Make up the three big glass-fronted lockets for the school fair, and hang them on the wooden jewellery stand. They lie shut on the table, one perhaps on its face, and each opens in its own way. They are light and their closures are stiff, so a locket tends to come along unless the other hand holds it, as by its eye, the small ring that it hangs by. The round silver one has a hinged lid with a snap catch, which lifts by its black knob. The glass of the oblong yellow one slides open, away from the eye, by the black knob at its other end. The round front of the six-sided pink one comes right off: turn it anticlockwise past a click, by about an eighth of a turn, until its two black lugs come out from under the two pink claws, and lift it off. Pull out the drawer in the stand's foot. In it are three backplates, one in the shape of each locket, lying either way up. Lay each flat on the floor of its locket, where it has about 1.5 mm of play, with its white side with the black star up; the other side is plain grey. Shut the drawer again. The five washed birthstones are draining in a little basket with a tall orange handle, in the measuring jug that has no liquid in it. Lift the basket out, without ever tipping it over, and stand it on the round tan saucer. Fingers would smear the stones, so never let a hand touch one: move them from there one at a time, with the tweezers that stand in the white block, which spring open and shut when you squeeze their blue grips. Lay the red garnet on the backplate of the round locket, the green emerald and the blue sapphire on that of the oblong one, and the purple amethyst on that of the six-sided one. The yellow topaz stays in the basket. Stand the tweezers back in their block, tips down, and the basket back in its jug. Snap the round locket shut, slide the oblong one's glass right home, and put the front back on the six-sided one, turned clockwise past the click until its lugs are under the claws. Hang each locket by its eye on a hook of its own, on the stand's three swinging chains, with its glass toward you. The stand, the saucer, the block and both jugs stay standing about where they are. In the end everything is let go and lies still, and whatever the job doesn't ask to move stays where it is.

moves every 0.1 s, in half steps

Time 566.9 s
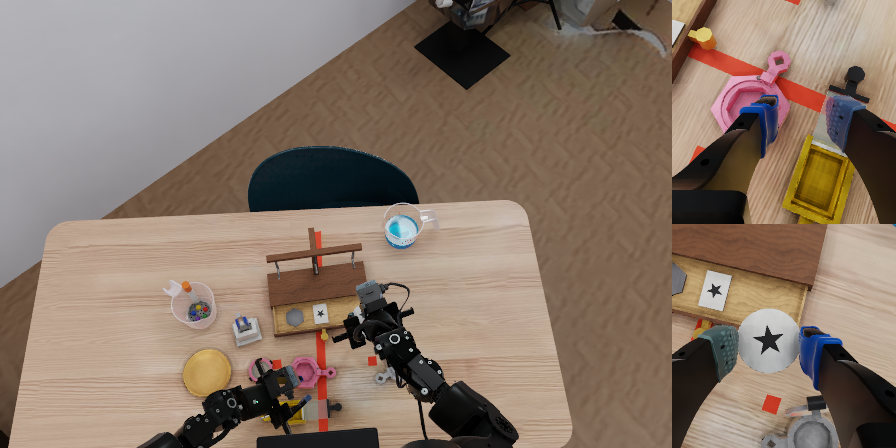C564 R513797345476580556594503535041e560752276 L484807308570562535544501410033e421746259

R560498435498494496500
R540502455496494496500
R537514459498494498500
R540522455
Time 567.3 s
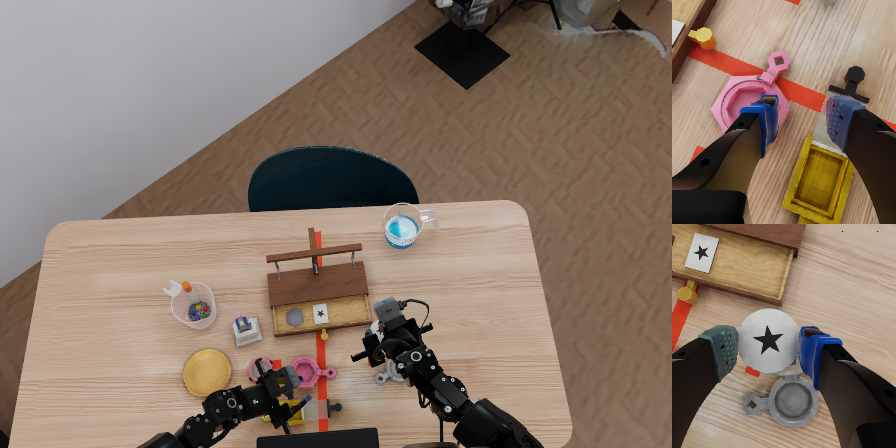C564 R523798336475579555593502538041e570747268 L484807308570562535544501410033e421746259

R551534438498494498500
R534526457496494498500
R527540464496496496500
R520548476
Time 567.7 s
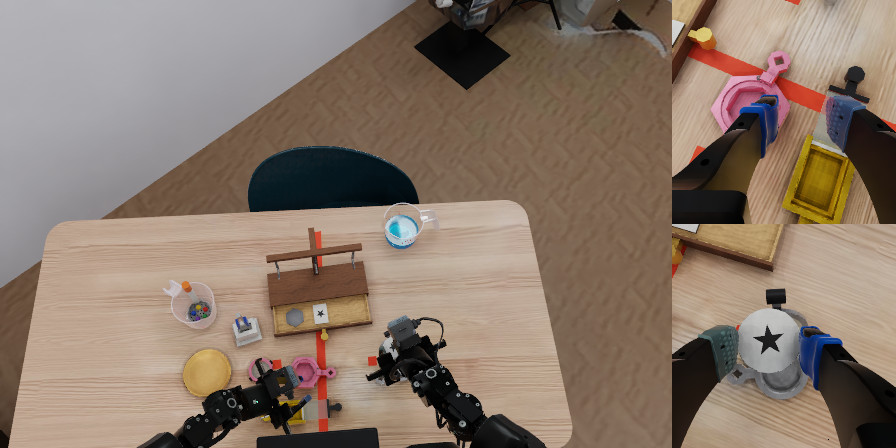C564 R529803329474579555591502540041e574743263 L484807308570562535544501410033e421746259

R523558470
R514552471496498500500
R506536478
R501530488
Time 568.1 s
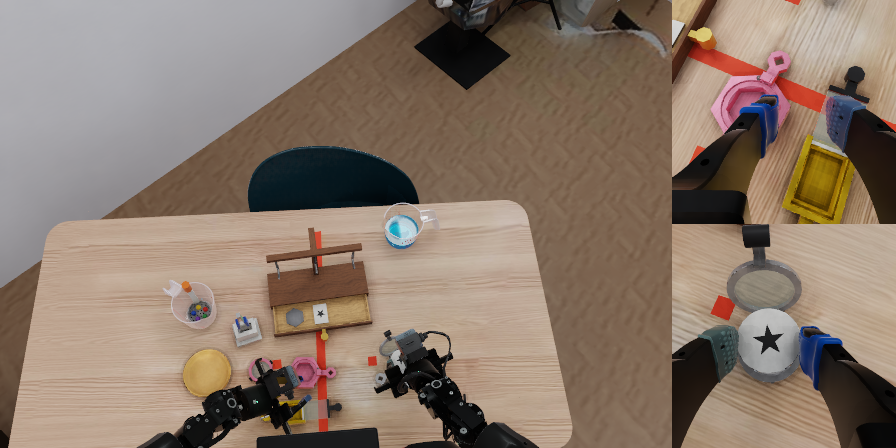C564 R532811325475580554591501540041e573744261 L484807308570562535544501410033e421746259

R498526494
R497526494
R496520498
R494516498
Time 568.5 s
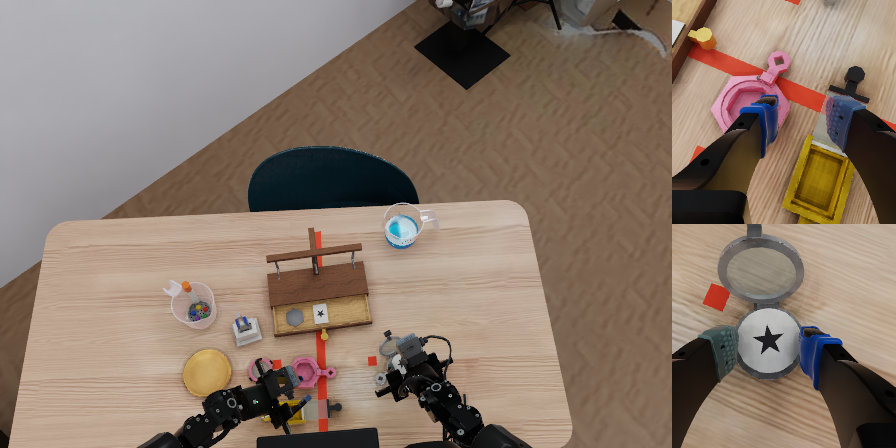C564 R533815324475580554591501540041e572746261 L484807308570562535544501410033e421746259

R496516498
R496516500
R496514500
R494508502
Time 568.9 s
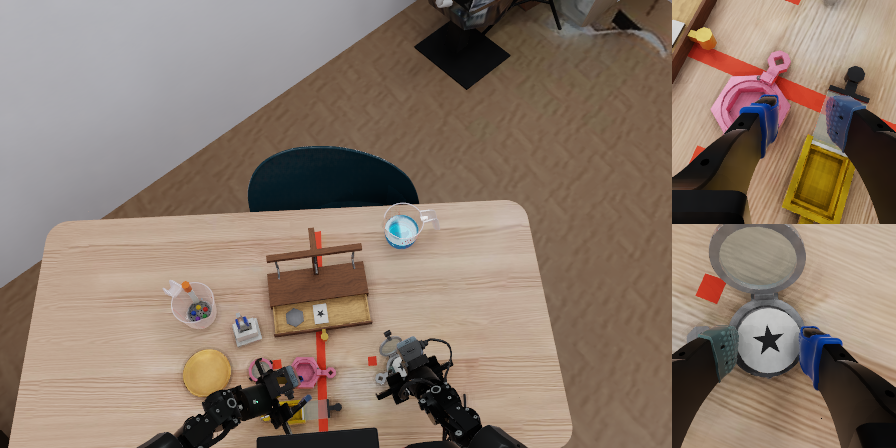C564 R533818323475581553591502540041e571747261 L484807308570562535544501410033e421746259

R494502503
R494500503
R494498503
R494498503
R494498503
R496498504
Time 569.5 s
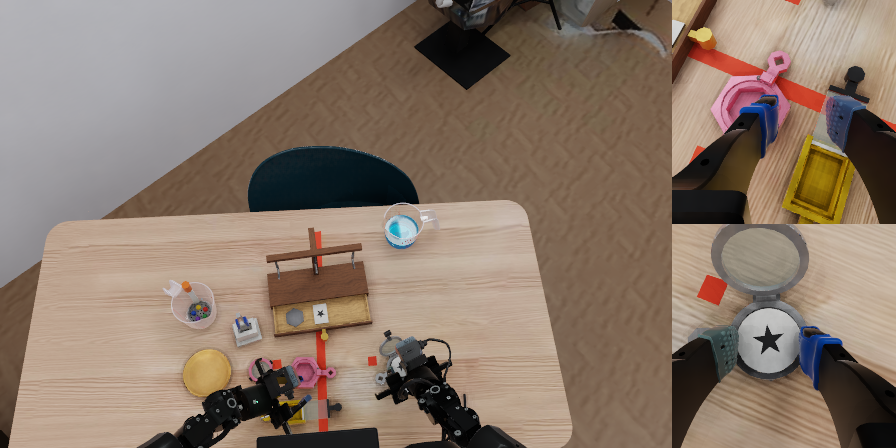C564 R533818323475581554591502541041e570747261 L484807308570562535544501410033e421746259

hold
hold
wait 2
R500504500
R500508500
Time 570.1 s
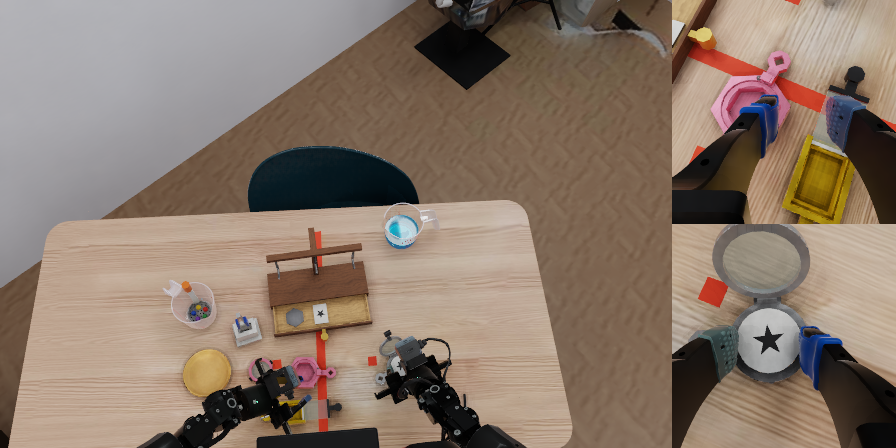C564 R533819323474580554591502541041e570748261 L484807308570562535544501410033e421746259

R498512500
R498512500
R498506500
hold
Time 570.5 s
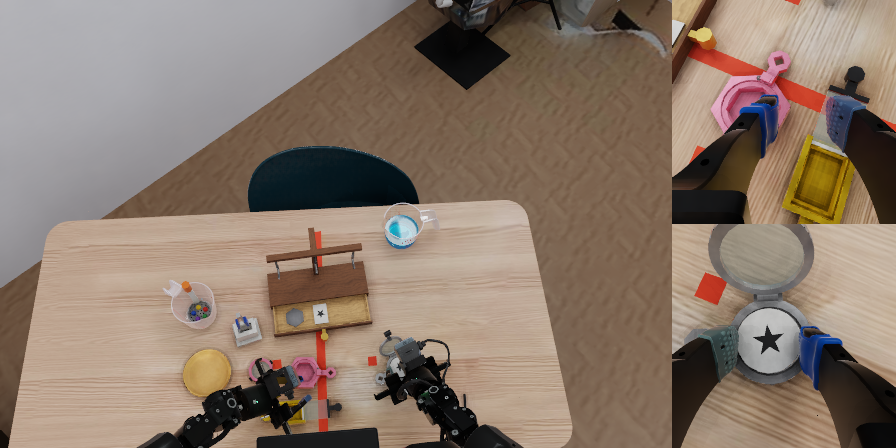C564 R533820323474580554591502541041e569749261 L484807308570562535544501410033e421746259

hold
hold
R500500500500498500514
R500500500500498500507
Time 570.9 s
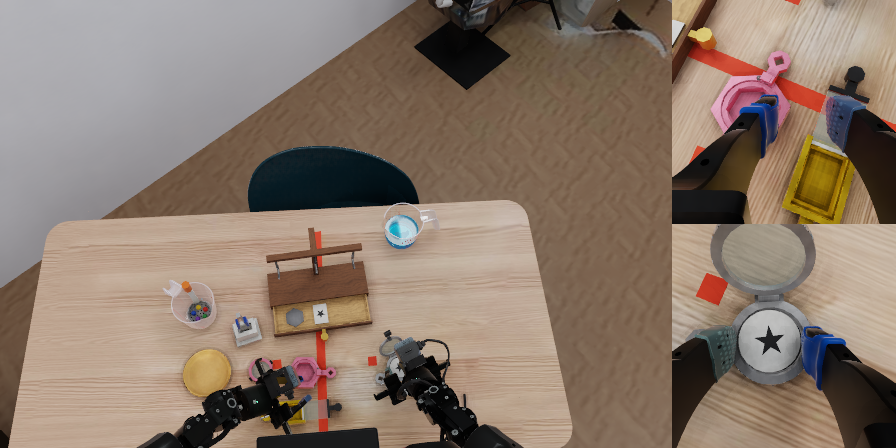C564 R532820323474580554591502542048e569749261 L484807308570562535544501410033e421746259

hold
hold
hold
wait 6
R502474500 L470500498
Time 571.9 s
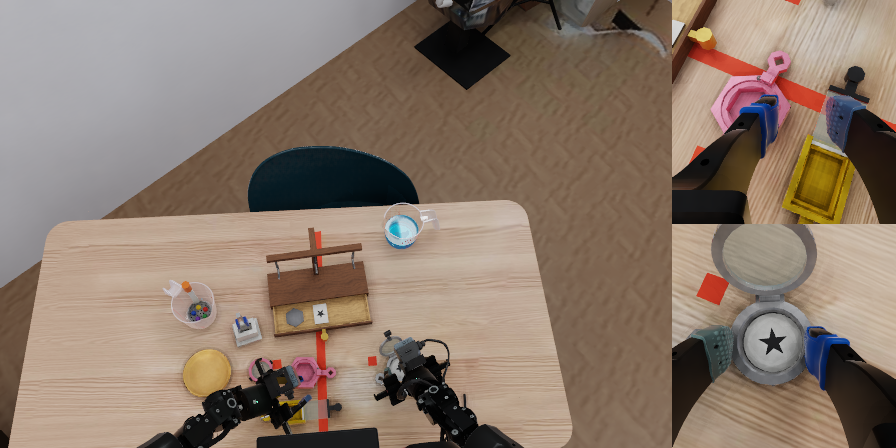C564 R532820323474581553591502542049e570748261 L484807308571562535543501410033e421745259

R502450500 L440502495
R504456500 L442506499
R496456506500504500500 L466508501500496506500
R481448512500508500500 L492502499
